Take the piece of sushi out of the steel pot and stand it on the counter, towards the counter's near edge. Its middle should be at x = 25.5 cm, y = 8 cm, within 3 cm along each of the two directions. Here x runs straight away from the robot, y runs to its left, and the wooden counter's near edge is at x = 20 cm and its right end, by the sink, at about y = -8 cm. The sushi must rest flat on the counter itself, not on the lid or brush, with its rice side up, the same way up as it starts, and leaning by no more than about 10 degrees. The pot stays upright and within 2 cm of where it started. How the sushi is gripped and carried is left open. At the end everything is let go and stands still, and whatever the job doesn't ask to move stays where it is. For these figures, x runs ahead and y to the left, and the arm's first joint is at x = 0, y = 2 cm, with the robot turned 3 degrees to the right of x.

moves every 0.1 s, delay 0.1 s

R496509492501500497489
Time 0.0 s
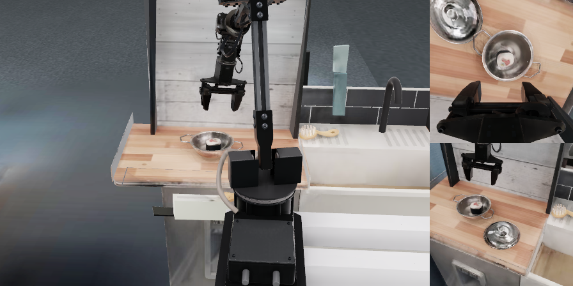C528 R504619513485599498404485479056

R493518485500502494489
R493519483499501494494
R492515487500500496500
R495513490500501496500
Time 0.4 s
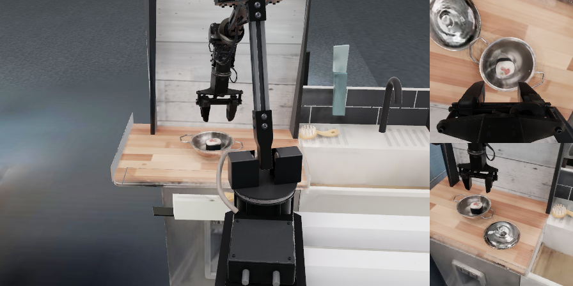C528 R502625510492600499403492478046

R497513492500502496500
R497511493500501497500
R498510492
R498510493499502498500
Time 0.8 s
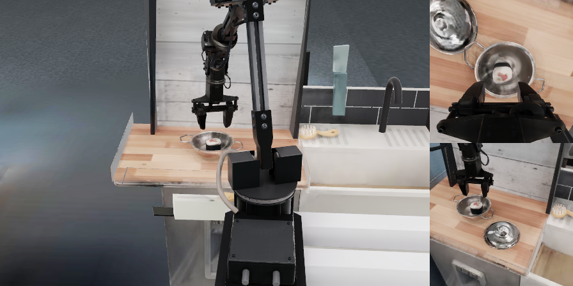C528 R501627508496600502403496477046

R499511493499502497500
R500509494
R501505496
R503501498
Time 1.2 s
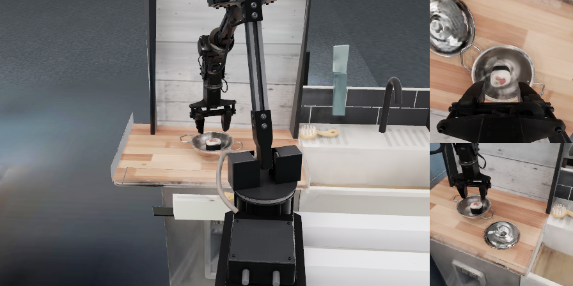C528 R500629508498600502403498477046

R503501498
R503503497
R503503496
R503503497
R502503497
R502503497
R502503497
R502503497
R502502498
R503503497
R503503497
R502503497
R502503497
R502503497
R503503497
R503503497
R502502498
R502502498
R502502498
R501501498
R501502498
R501502498
R502502498
R502502498
R501502498
R501509497
R501515496
R502519495
R502518495
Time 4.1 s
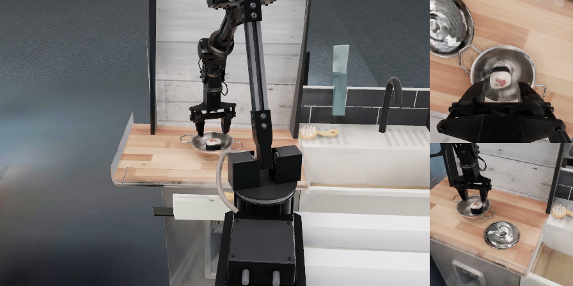C528 R500632508498600503403498478046

R502516495
R502510496
R502509496498502500494
R502509496499502500494
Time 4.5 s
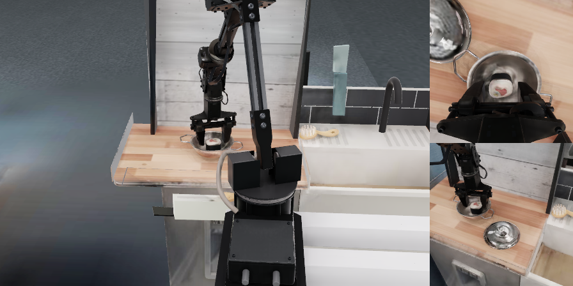C528 R500636507498600502403498478042

R502511495
R501511495
R501506497498502500494
R502502498498502500494
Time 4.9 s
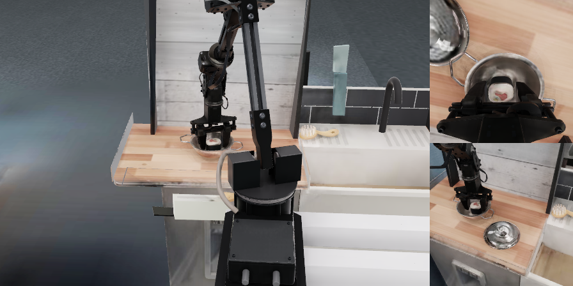C528 R501639507498600502403498478037

R502501498499502500488
R501501498499502500488
R501501498499502500488
R501502497499501500488
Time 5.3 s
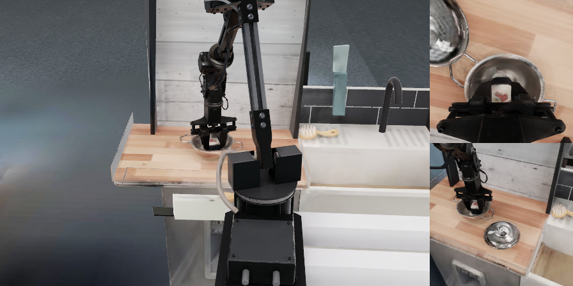C528 R501639507498600502403498478023

R501502497499501500488
R501501498499502500494
R501501498499502500494
R500501498499501500494
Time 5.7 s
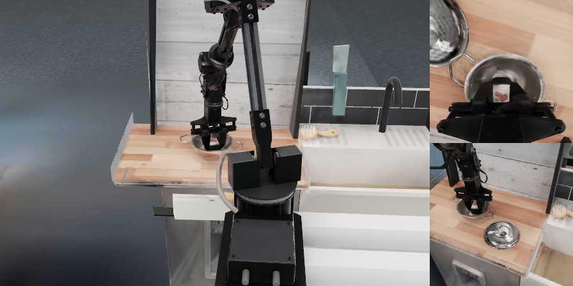C528 R501639507498600502403498478023

R501501498499502500504
R501502498
R501502498
R501501497
R501501497
R501502498
R501502498
R501501498
R501502497
R501502497
R501501497
R502502498
R502502498
R501501498
R501501498
R501502497
R501502497
R501502498
R501501498
R501501498
R501502497
R501502497
R501502498
R501502498
R501491498
R501480499
R502471491
R503464485
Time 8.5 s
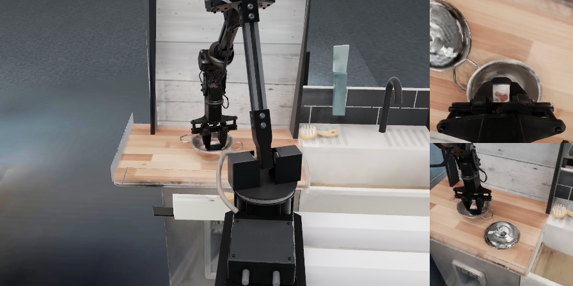C528 R501634505499600499403499478023

R506476474
R508491466
R507497471
R506504475
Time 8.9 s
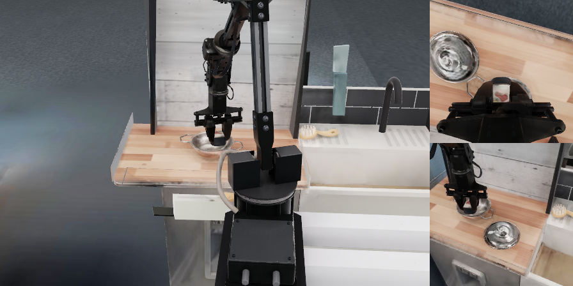C528 R504628494499600498402498478023

R506510475
R505510477
R502512488
R500514496
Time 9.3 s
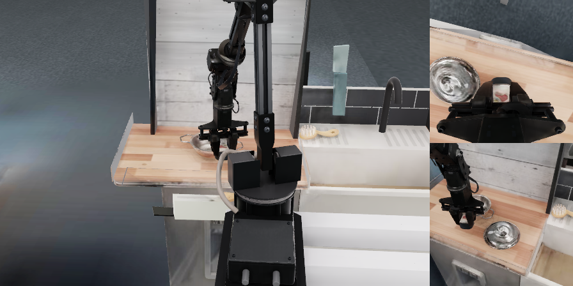C528 R506632487498600501402498479023

R500515497
R501515495
R500513494
R500510495
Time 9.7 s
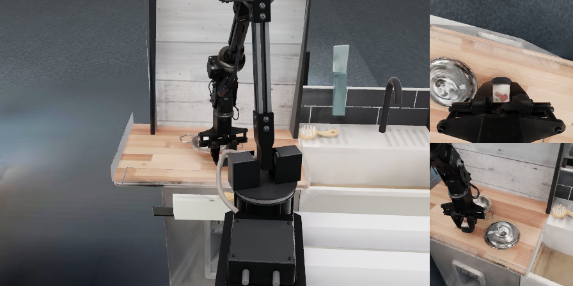C528 R505636487498600502402498479023

R500510495
R499510495
R500508495
R501504496
